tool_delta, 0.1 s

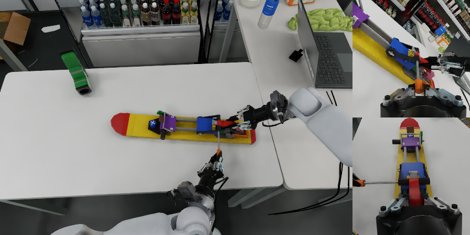R 197 829 407, -74 67 5, 7 1 100, 22. L 156 821 285, 41 36 84, 70 -71 -4, 15. Camera 896, 0 88 47, 100 0 0

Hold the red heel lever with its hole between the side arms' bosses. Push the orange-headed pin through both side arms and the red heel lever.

R500500500500500500485 L502501501500500500485
